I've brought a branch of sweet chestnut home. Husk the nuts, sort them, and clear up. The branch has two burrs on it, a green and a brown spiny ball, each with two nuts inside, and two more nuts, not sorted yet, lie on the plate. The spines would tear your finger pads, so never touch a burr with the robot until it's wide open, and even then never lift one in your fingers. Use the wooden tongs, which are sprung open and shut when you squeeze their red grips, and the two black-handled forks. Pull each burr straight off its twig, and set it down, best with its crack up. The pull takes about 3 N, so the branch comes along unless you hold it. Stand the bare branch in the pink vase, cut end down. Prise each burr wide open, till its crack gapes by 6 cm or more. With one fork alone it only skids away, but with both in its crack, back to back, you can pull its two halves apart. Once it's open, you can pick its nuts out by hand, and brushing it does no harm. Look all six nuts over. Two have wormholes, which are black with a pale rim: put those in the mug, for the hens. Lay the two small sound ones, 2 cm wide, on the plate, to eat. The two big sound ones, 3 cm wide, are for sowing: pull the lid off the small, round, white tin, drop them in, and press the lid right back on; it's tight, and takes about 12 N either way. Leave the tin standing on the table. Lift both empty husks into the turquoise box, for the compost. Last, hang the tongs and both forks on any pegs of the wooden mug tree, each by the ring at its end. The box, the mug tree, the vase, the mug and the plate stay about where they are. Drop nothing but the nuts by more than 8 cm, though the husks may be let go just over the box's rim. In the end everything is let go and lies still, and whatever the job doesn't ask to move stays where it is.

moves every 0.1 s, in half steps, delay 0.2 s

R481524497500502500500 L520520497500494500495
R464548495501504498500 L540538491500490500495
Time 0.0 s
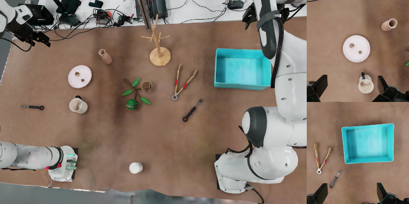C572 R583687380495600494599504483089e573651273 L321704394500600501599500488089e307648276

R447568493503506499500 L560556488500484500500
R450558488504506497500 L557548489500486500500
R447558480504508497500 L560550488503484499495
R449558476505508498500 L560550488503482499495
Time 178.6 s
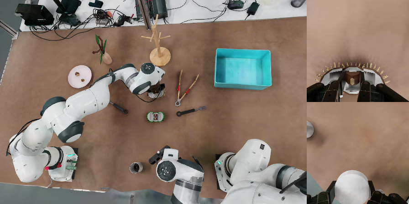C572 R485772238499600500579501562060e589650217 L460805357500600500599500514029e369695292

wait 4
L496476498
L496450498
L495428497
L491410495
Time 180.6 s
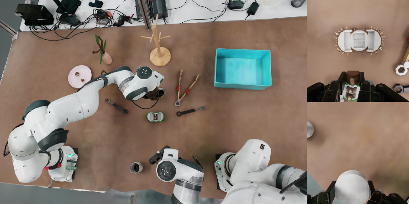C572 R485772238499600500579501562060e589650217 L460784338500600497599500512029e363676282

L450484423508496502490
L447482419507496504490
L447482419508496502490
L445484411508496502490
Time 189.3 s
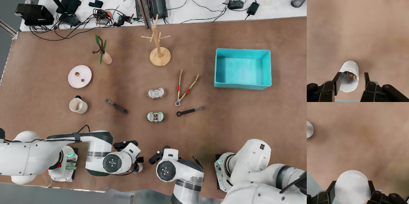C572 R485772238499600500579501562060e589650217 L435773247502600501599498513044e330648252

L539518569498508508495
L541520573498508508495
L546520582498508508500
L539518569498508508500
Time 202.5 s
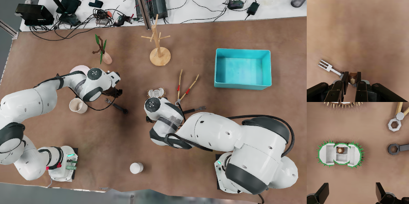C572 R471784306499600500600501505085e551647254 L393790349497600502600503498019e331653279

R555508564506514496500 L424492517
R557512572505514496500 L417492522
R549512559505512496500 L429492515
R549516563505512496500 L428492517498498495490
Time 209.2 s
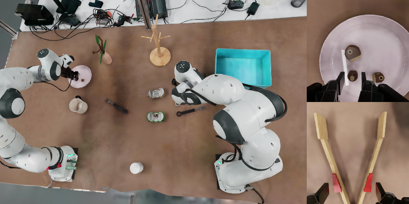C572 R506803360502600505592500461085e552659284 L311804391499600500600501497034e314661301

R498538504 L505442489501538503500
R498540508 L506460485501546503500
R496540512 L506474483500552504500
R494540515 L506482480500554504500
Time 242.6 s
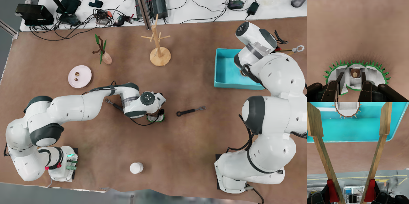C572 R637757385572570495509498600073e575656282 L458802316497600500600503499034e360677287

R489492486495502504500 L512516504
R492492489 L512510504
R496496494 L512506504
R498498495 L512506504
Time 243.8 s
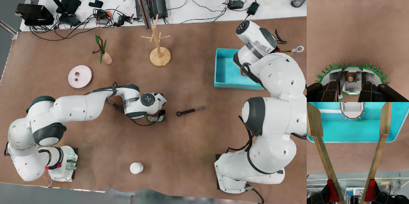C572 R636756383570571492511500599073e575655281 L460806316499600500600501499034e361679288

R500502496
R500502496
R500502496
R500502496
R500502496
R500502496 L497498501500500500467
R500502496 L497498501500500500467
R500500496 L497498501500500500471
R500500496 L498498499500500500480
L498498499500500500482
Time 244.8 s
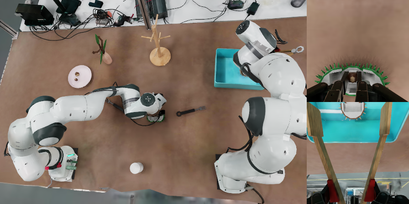C572 R636756383570571492511501599073e575655281 L460806317499600500600501499020e361679288

L498498499500500500482
L498498499500500500482
hold
hold
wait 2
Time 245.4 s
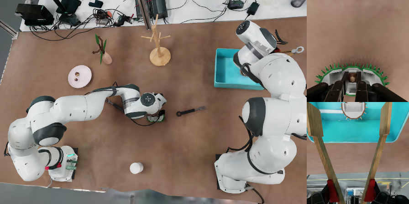C572 R636756382570571492511501599073e575655281 L460806317499600500600501499019e361679288

R473498491 L498482499
R446494479 L498468499
R422490469 L498454499
R428488470502500501500 L495456497
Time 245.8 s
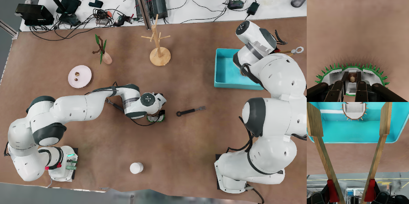C572 R634756382570571492510501599073e575654280 L460805317500600501600501499019e361678288

R425486466 L490454493
R424486463 L488452489
R419486461504504500500 L485448486495500504490
R431490467504504500500 L486456484495500506490
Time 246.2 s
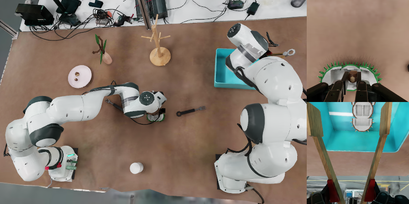C572 R623755378569572492508503600073e572652276 L461799318501600503600499499019e360676287

R429488468504502500500 L480456485493500505490
R427488467507502499500 L478454486493500505490
R420488463507504499500 L477452488492500503490
R433490468505504498500 L477458488492500503490
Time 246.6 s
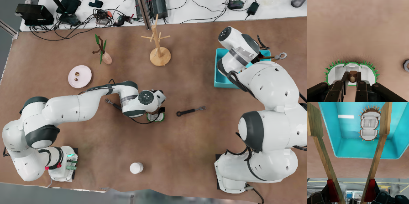C572 R611753373568573493507503600073e570650271 L461793319501600504600499499019e358673285

R431488469504504500500 L463460492491500504490
R427490467504504500500 L449460499491500504490
R419490465506504501500 L440458503489502503490
R433490472507504499500 L444464500489502503490
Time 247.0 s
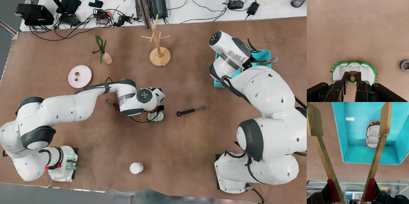C572 R600752368567574493507503600073e567648266 L460787320501600505600499500019e356670284

R431490472507502499500 L433462504489504503490
R428492470504504500500 L424462508489504503490
R421492466504504500500 L413460512489504503490
R432492474504504500500 L423466505490504502490
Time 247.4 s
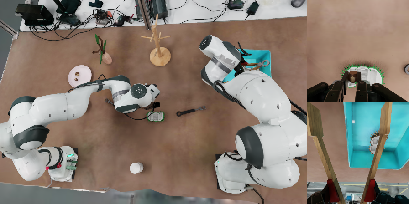C572 R587751363566575494506503600073e565647262 L452782325500600505600500501019e350665284

R431494473507504499500 L420466506490504502490
R427494472507504499500 L420464506490504502490
R419496470506504501500 L416462511490504502490
R434496475506504501500 L427468506493504501490
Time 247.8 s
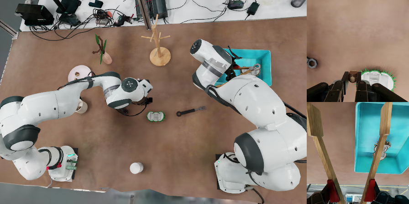C572 R577750359566575494506503600073e563646259 L443778330500600504600500501019e344661283

R431496476506504501500 L424470508493504501490
R428496474506504501500 L421470509491506500490
R419498470506504501500 L417470513491506500490
R431496476507504499500 L430474509491504500490
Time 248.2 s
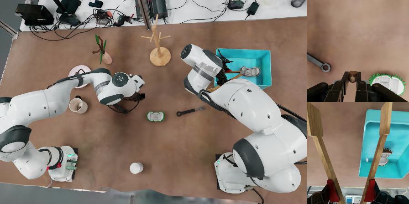C572 R566750354565576495505503600073e562646257 L433774335499600504600501501019e338657281

R429498477507504499500 L427476512493504501490
R425498475504504500500 L424478513493504501490
R417500473504504500500 L418480516491504500490
R430498480506504501500 L430482509491504500490
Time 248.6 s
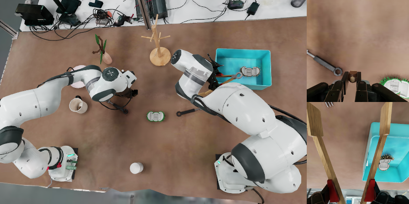C572 R555751349564576495504503600073e560646256 L423770340499600504600501501019e333654279

R425498484506504501500 L428484513492504498490
R421500484506506501500 L426486514492504498490
R411500481505506503500 L421486518492504498490
R423500488504506502500 L435488512492504498490
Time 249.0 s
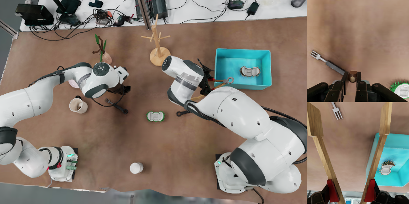C572 R544751343564577496502502600073e558646255 L413768345498600503600501501019e328651277

R420504490504506502500 L433490513495504497490
R415510490504506502500 L432494514495504497490
R405514487504506502500 L425496520493504496490
R417512491503506499500 L438496515493504496490
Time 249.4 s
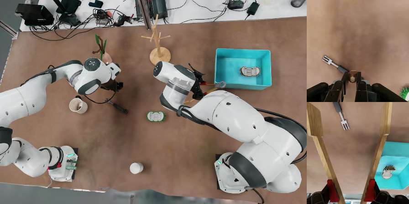C572 R533751337562578498501502600073e557646255 L401767351497600503600502502019e324650275

R415514490503506499500 L437500517494504495490
R409514489502508501500 L436502519496506495490
R402516486502508501500 L432504523496506495490
R414514492502508501500 L443504518496504495490
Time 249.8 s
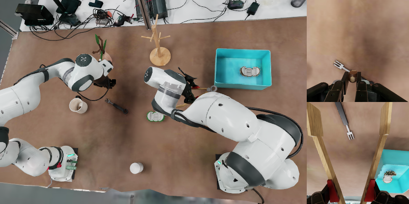C572 R523753333562578499500501600073e554647257 L391767355497600502600503502019e321649274

R412516491502506501500 L443506520496504494490
R409518489502508501500 L442510522496504494490
R402520486502508501500 L435514525495504493490
R415518490502508501500 L447512520495504493490
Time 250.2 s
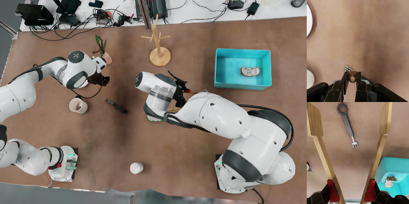C572 R512755329561579499500502600073e551649260 L381768361496600502600504502019e319648274

R412520488502508501500 L446514522496504494490
R408522487502508501500 L445518524496504494490
R399524482502508501500 L440522525496506494490
R412522487502508501500 L451520522496506494490
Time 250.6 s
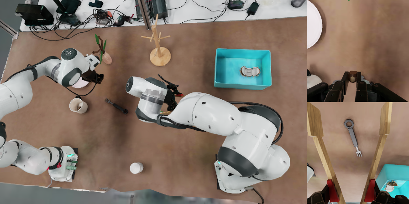C572 R501757325560580499499502600073e547651264 L371770366497600502600503502019e317648275

R411524486502508501500 L450524524496504494490
R409526485502508501500 L448530527496504495490
R399526482502508501500 L443538532496504495490
R412524487503508499500 L454536528496504495490
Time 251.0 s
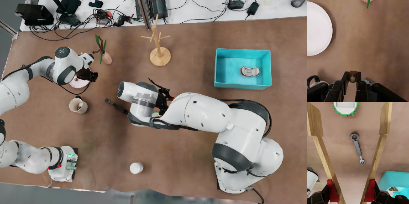C572 R490759320559581500498502600073e542653267 L361772370497600502600503501019e316648276

R423530488503508499500 L450540531496504495490
R430536491503508499500 L449544534496506494490
R433540490503508499500 L442548538496506494490
R445534497503508499500 L456540529496504495490
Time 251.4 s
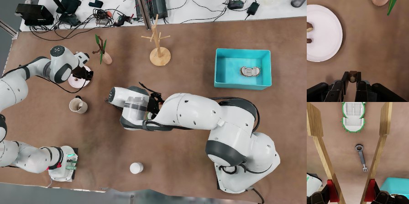C572 R478762315558582500498502600073e537657271 L350777376497600502600503502019e315649280

R468544501504508497500 L455542531496504495490
R489554508504508497500 L453544534496504494490
R502564510505508498500 L446548544496504494490
R502556514507506499500 L458540537496504494490
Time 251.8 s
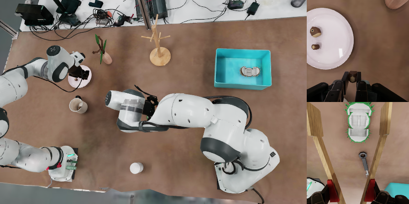C572 R474766313558582499498503600073e534660273 L342782379497600502600503501019e314651283

R498544517508506502500 L460546538496504494490
R496530521508504502500 L461554541496504494490
R493522523510504503500 L466552539496504494490
R491518522511504501500 L470560536496504494490
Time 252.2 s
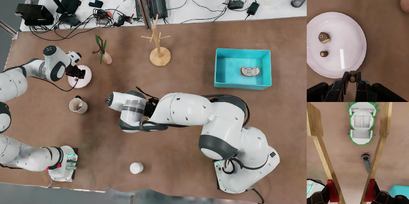C572 R476771311559581496499505600073e533661275 L332788384497600502600503501019e313653289

R491518522511504501500 L476560533496504494490
R491518522511504501500 L483558529496504494490
R491518522511504501500 L493546523496504494490
R491518522511504501500 L499542520496502494490
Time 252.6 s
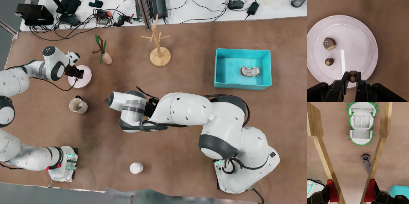C572 R476771312559581496499505600073e533661275 L326795387497600502600503501019e312656294

R493518519508502502500 L505536516498502495490
R494514515 L506534514498502495490
R496510507 L507532513498502495490
R495504504 L505532512498502495490
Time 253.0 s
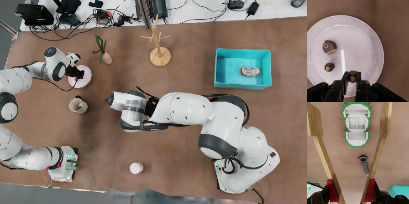C572 R475773313558581498501502600073e533662276 L325799388497600501600503501019e312658298

R495502504 L505530512498502495490
R496500503 L505530512496502495490
R496500503 L505528512496502495490
R496500503 L505522512498504495490
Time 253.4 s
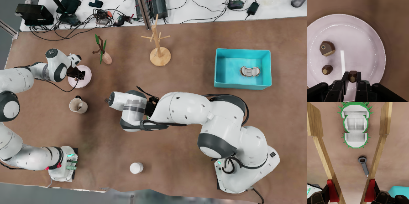C572 R475774314558581498501501600073e532662276 L325802389497600502600503501019e313660299

R496500503 L505518512498504495490
R496500503 L506514510498502495490
R496500503 L504510509498502495490
R498500504 L504510509498502495490
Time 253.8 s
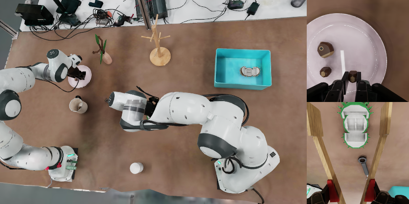C572 R475774314558581498501501600073e532662276 L325804389497600501600503501019e313661301

L505510507498502495490
L505510507496502495490
L505510507496502495490
L505510507496502495490
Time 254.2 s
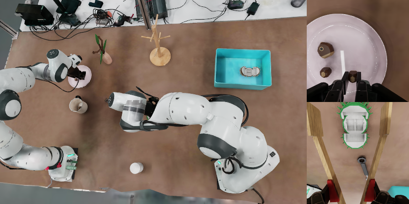C572 R475774314558581499501500600073e532662276 L325804389497600502600503501019e313661301

L505510507496502495490
L506510505496502495490
L504510505
L504508502
L504504500
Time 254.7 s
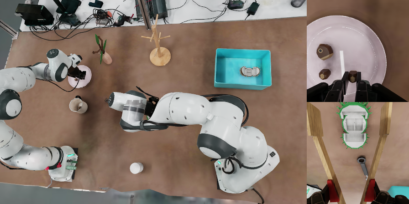C572 R475774314558581499501500600073e532662276 L325805390498600502600502500019e313661302

L504502497
L504500497
L505500496
L503500495
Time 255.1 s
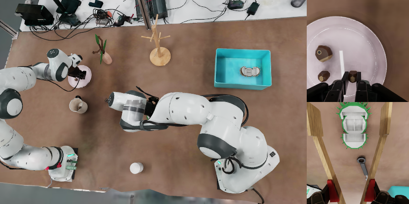C572 R475774314558582499501500600073e532662276 L325805391499600501600501500019e313662302

L503500495
L503500495
L503500495
L503500495
L504500497
hold
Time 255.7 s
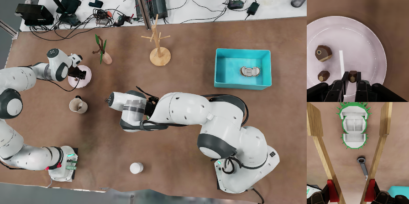C572 R475774314558582499501500600073e532662276 L325805390499600501600501500019e313662302

hold
hold
hold
hold
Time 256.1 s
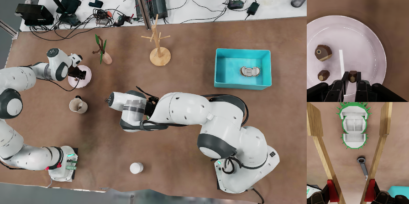C572 R475774314558582499501500600073e532662276 L325805390499600500600501500019e313662302

hold
hold
hold
L500500500500500500515
